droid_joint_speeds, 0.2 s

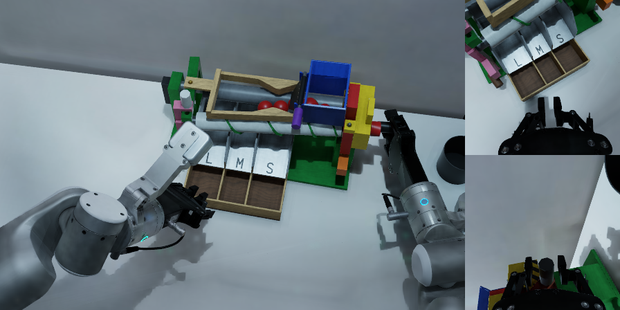R joints 33 8 -7 -58 102 16 -10, 715 -179 106, 93 31 -17, -17 -5 -98, 33. L joints -53 45 58 -104 -88 51 31, 534 108 127, 61 -34 -72, -49 -87 0, 11. Camera 103 -15 1043, 48 8 -87, 15 -99 0

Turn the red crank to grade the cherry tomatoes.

[0.00, 0.06, -0.12, -0.01, 0.12, -0.07, 0.02, 0.60, 0.00, 0.00, 0.00, 0.00, 0.00, 0.00, 0.00, 0.84]
